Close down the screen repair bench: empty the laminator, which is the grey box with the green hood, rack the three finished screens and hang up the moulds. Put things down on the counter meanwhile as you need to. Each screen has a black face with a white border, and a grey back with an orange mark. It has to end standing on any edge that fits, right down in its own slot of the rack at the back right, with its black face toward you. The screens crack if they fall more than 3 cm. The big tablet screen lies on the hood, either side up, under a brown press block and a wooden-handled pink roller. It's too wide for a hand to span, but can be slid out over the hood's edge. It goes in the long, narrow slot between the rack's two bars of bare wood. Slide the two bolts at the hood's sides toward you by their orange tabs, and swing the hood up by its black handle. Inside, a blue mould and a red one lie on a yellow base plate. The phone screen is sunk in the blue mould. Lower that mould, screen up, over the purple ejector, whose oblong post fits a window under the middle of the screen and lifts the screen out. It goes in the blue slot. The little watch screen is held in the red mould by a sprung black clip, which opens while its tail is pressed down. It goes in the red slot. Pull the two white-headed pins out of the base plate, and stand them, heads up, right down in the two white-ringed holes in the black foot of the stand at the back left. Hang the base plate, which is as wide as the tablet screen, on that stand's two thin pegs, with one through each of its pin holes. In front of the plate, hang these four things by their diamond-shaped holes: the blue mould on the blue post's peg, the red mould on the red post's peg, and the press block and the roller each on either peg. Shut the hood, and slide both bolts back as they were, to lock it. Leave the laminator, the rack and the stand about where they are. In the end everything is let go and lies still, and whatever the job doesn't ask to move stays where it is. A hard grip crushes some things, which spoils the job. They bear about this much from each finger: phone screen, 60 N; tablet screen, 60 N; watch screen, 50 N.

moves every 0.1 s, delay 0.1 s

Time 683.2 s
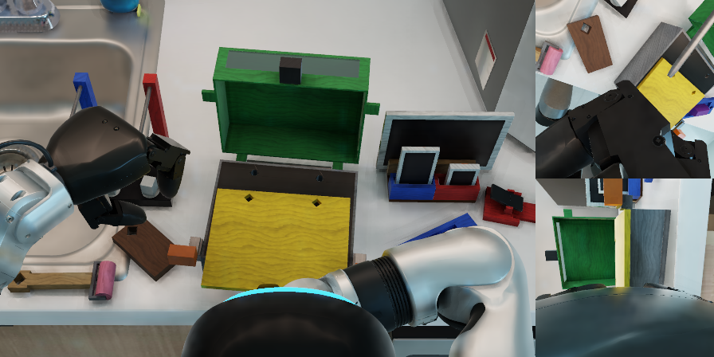C553 R498669340517515597501599485033e540634329 L469652360542590493578468554026e426643303

L500489504504499498500
L500489504504499498500
L500491503503499498500
L499495502
L499497501
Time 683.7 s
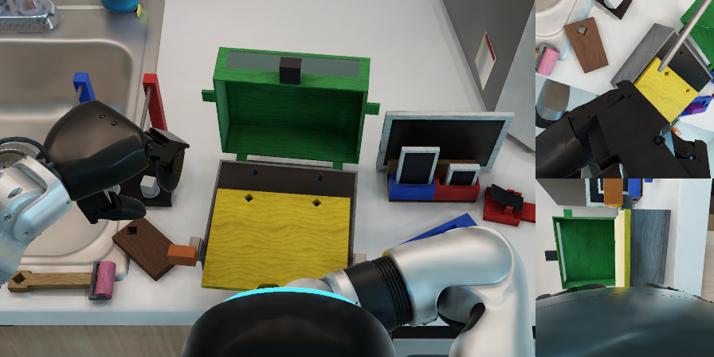C553 R498669340517515597501599485033e541634329 L470650361544590496577465553026e426643304

hold
hold
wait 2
R501501505
R501502510
R501502511
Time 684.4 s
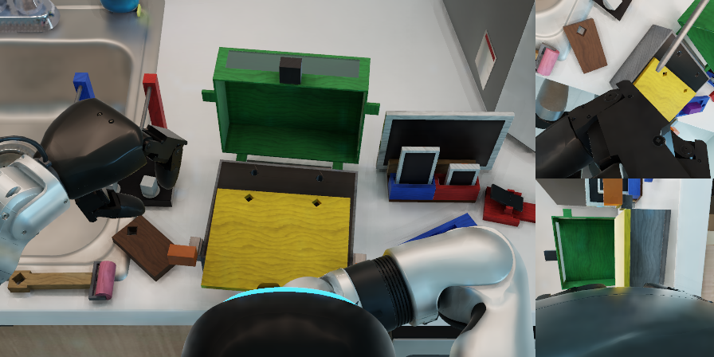C553 R499670341517515597501599485033e541634329 L469649361544590496577464553026e426643304

R500502510
R500502508
R501502508
R501502508
R501502507
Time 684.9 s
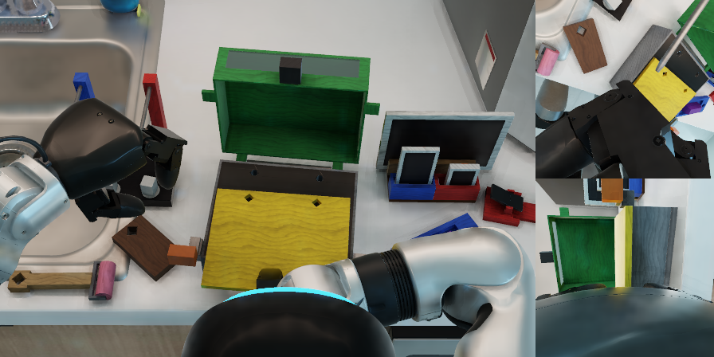C553 R499670345517515598501599485033e542633328 L469649361544590496577464553026e426643304

R500502505
R500502503
R500501502
hold
R501501500500500500469
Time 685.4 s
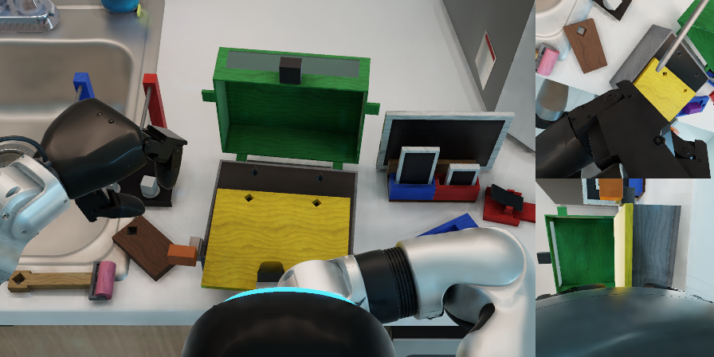C553 R499670347517515598501599485033e543633328 L469649361544590496577464553026e426643304

R500501500500500500469
R500501500500500500480
R500501499500500500495
hold
hold
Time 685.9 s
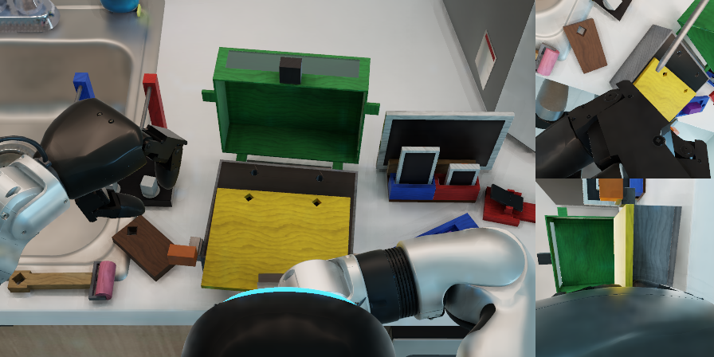C553 R499670347517514598501599486005e543633328 L469649361544590496577464553026e426643304

hold
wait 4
R500491500 L499499498498499497500
R500482500 L497498495496498494500
R496469498495504505499 L496498493495497492500
R491462496492507510499 L497499493495497492500
